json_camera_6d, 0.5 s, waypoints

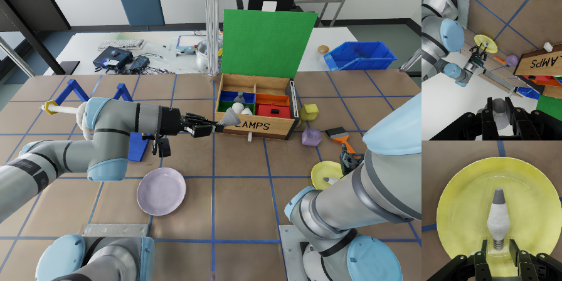R 539 172 742, 2 55 83, 21 -82 54, 38. L 20 -39 535, 94 8 33, -27 -43 86, 23. Camera 750, -2 -55 -83
{"right": {"position": [0.539, 0.172, 0.742], "rotation": [-0.978, -0.162, 0.132, 0.208, -0.817, 0.537], "gripper": 0.038}, "left": {"position": [0.020, -0.039, 0.535], "rotation": [-0.214, 0.900, 0.381, -0.269, -0.429, 0.862], "gripper": 0.023}}

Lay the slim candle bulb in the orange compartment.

{"right": {"position": [0.539, 0.174, 0.745], "rotation": [-0.980, -0.154, 0.129, 0.200, -0.819, 0.538], "gripper": 0.000}, "left": {"position": [0.019, -0.040, 0.534], "rotation": [-0.212, 0.900, 0.381, -0.271, -0.429, 0.862], "gripper": 0.000}}
